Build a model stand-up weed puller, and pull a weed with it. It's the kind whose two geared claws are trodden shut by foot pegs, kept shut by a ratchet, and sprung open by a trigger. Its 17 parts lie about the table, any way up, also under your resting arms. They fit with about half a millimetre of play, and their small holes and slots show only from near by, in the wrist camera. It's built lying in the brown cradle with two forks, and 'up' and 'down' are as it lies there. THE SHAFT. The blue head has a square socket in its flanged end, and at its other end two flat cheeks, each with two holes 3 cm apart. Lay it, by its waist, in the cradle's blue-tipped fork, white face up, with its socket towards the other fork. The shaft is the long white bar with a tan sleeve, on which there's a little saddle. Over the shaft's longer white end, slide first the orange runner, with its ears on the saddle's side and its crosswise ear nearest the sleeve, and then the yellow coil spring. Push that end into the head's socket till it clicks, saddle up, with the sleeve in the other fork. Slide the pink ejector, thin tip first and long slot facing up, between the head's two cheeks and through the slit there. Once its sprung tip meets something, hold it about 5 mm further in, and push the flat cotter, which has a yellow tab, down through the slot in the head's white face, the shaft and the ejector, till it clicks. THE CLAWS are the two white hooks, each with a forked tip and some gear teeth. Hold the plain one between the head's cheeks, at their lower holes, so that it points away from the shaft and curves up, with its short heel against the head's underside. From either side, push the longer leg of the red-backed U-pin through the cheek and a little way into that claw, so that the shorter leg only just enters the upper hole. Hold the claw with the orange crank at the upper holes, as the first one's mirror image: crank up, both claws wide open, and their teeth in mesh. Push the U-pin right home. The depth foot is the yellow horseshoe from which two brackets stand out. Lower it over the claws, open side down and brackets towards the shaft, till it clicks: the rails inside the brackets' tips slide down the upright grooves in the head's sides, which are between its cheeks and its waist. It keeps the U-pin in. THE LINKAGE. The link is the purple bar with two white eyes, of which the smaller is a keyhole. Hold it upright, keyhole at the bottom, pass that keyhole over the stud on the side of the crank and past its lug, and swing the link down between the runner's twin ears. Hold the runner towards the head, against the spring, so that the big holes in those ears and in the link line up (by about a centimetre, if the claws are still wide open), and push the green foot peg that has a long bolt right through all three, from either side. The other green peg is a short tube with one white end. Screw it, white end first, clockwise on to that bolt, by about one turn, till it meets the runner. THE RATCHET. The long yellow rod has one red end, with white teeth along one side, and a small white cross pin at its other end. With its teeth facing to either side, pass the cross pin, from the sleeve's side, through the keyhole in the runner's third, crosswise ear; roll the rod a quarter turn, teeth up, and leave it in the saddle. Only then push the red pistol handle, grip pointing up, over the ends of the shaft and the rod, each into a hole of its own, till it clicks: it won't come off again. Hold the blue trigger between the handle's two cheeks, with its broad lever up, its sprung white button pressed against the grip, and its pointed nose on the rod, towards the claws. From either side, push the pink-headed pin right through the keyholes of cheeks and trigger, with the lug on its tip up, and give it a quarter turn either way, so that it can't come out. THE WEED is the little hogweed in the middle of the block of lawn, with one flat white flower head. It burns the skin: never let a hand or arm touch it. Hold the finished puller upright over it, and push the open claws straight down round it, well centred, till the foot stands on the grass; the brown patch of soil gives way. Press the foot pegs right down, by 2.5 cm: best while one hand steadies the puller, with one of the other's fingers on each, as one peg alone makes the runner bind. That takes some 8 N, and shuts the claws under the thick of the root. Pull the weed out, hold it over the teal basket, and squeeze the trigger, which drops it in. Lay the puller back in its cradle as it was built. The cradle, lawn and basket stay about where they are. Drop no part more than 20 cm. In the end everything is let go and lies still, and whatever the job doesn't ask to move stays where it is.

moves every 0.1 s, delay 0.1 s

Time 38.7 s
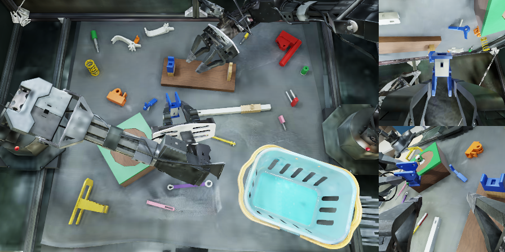C572 R498686356421529446463549579061 L486687324470544584595517525028

R503506531519498510500 L493503520491484487490
R503506530519498510500 L493503519491484487490
R503506529518498509500 L494502518491484487490
R503506529518498509500 L494503517491485487490
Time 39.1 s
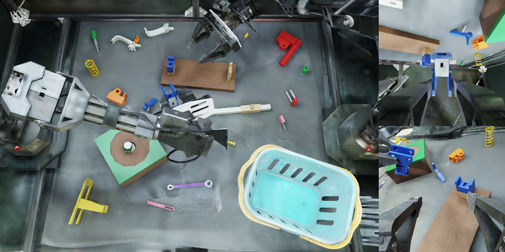C572 R500688366419530451456524587061 L484688331462558572590506543028

R504506530519498509500 L494503518491485486490
R498507520515498507500 L493504518490485487490
R491508510511499505500 L492505518490484487490
R491506502506499502500 L491506517491484488490
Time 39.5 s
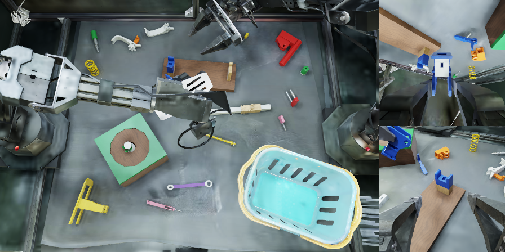C572 R501690375416532455453500588061 L483687338461572557580496560028

R493502498 L491506517491484488490
R495499496 L491507517491485488490
R496499495 L491506517491485488490
R496499494 L492506517491484488490
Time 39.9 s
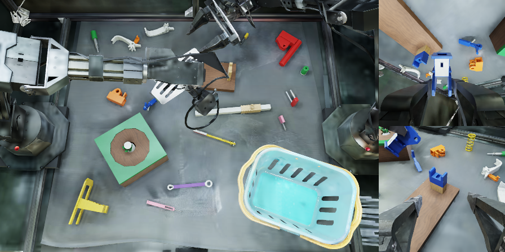C572 R500691376416532457453496588061 L481687345464584541565491575028

R496499494 L492507516490484488490
R496499494 L492508516490484487490
R497499495 L492507517490484487490
R497499495 L493507517490484487490
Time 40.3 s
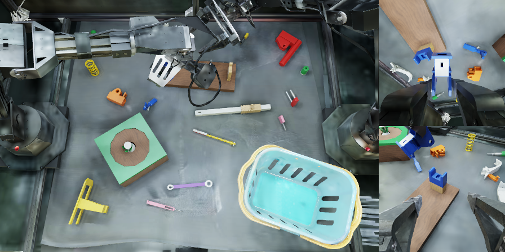C572 R500692376416532457453496588061 L479687352472593525547491588028

R497499496 L493507516490484487490
R498499496 L493508516491484487490
R498499496 L493507516491484487490
R498499496 L494509514491486488490
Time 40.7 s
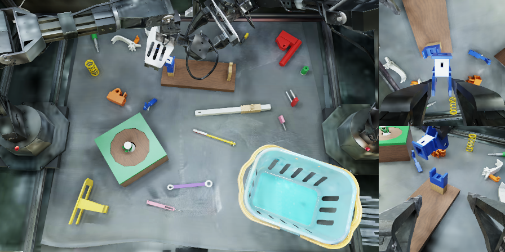C572 R499692376416532456453496588061 L476687360484598510527494596028

R498499496 L495510511492488490490
R498499496 L496510509493490492490
R498499497 L499508502495494495490
R499500498 L500510499497497498490
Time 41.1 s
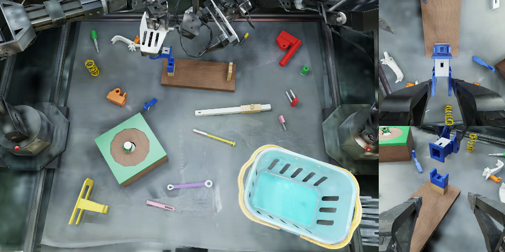C572 R499692375416532456453496588061 L475688366495600501513500599028

L501513496
L500514496
L500516496
L500516496
